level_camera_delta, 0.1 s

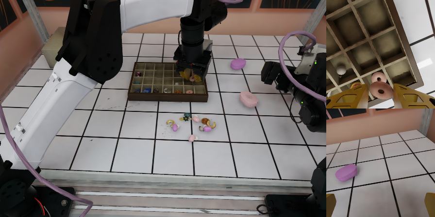R 358 367 501, 14 22 96, 98 11 -17, 93. L 88 400 514, 11 99 11, 90 -5 -43, 20. Camera 468, 0 72 69, 100 1 0

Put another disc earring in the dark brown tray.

R500500500500500500500 L493498520503499498499
